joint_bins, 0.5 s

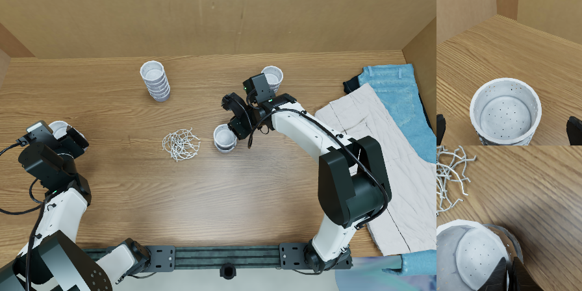R joints 22 115 79 -34 -23 -20, 392 -26 83, 16 47 -87, 73 -64 -22, 6. L joints 35 81 31 26 -1 0, 331 485 163, 75 53 -39, 58 -81 0, 90. Camera 75 32 801, 33 -2 -94, -2 -100 1

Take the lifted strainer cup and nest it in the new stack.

128 128 125 129 127 128 0 129 149 133 144 129 128 254
